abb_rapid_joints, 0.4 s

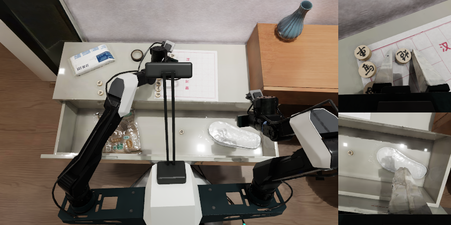R joints 6 61 -10 -23 -4 -3, 236 -318 371, 48 4 -88, 9 -100 0, 0. L joints -35 147 -134 -11 13 13, 587 -27 297, 75 -37 -54, -44 -90 0, 34. Camera -27 -2 1230, 32 0 -95, -4 -100 -1
T_ROB_R: MoveAbsJ [5.6,61.4,-10.4,-23.0,-3.5,-2.5], vmax, fine, tool0;
T_ROB_R: g_MoveTo 0.0;
T_ROB_L: MoveAbsJ [-34.9,146.8,-134.5,-10.6,12.8,13.2], vmax, fine, tool0;
T_ROB_L: g_MoveTo 34.0;

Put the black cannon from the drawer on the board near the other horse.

T_ROB_L: MoveAbsJ [-34.9,146.9,-135.2,-10.4,12.8,13.2], vmax, fine, tool0;
T_ROB_L: g_MoveTo 33.3;
